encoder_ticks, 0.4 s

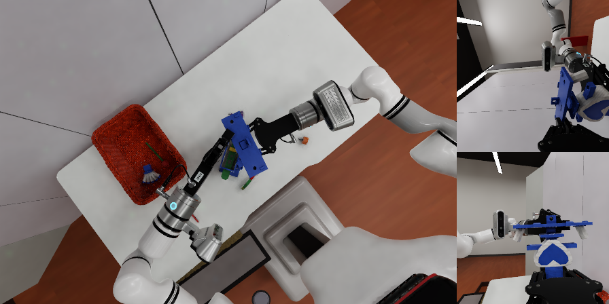R joints 34 104 80 55 133 -68 78, 411 15 300, 21 98 -1, 98 -20 6, 30. L joints -32 -107 -116 -70 -106 79 -16, 441 34 385, 31 -95 5, 4 -4 -100, 5. Camera 381 80 825, 8 -6 -100, -61 -79 0
2437,3230,2962,2676,3560,1276,2937,30,1686,834,730,1249,840,2947,1868,5

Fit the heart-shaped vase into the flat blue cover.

2437,3230,2962,2676,3560,1276,2937,0,1688,830,731,1260,839,2950,1883,0
